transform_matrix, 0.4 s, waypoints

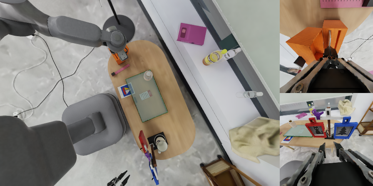R 167 -343 213, 81 15 -57, 19 -98 0, 29. L 389 460 121, -6 37 -93, -99 -17 0, 3. Camera 411 54 841, 2 6 -100, 93 -37 0
right matrix: 0.558 0.190 0.808 0.167 0.112 -0.982 0.153 -0.343 0.822 0.005 -0.569 0.213; gripper: 0.029
left matrix: 0.157 -0.986 -0.064 0.389 -0.915 -0.169 0.367 0.460 -0.372 0.001 -0.928 0.121; gripper: 0.003

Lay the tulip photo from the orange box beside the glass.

right gripper: 0.030
left matrix: 0.157 -0.985 -0.066 0.390 -0.915 -0.171 0.366 0.460 -0.372 0.003 -0.928 0.136; gripper: 0.000
